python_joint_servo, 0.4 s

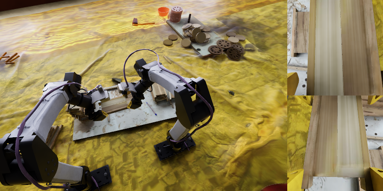R joints 9 87 65 -58 -47 -76, 264 -66 157, 0 74 -67, 100 0 0, 72. L joints -16 90 74 -64 33 73, 273 55 159, -1 -57 -82, -100 4 -1, 93. Camera -114 -28 740, 53 -18 -83, -36 -93 -3
right.servo_j([0.158, 1.517, 1.136, -1.018, -0.817, -1.333])
right.gripper.move(0.072)
left.servo_j([-0.288, 1.578, 1.296, -1.113, 0.585, 1.274])
left.gripper.move(0.093)

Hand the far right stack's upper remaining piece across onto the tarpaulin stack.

right.servo_j([0.158, 1.512, 1.131, -1.013, -0.818, -1.327])
right.gripper.move(0.031)
left.servo_j([-0.290, 1.571, 1.288, -1.107, 0.582, 1.262])
left.gripper.move(0.052)
